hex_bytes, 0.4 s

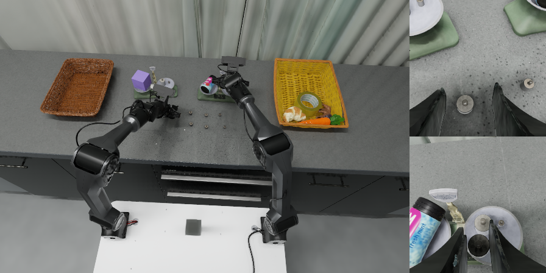R 120 765 714, 3 72 70, 100 3 -7, 19. L -126 830 625, 25 71 66, 93 1 -37, 46. Camera 882, 2 86 50, 100 -2 0

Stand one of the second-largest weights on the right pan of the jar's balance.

7FE804801800800800D768008008007FC7FA7FC85E
